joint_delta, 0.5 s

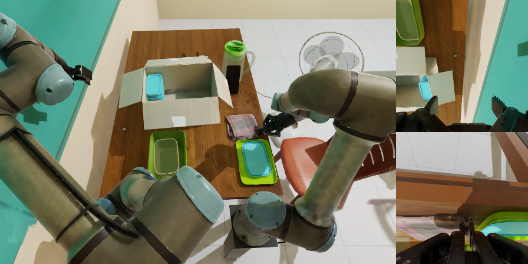R joints -112 -120 -113 -69 134 -131, 424 -374 26, -9 79 -61, -99 -11 0, 9. L joints -43 -54 -110 -85 70 42, 375 330 436, 48 3 -88, -3 100 1, 88. Camera -191 -40 950, 56 -3 -83, -5 -100 0

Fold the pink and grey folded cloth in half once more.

R570615413679356652491
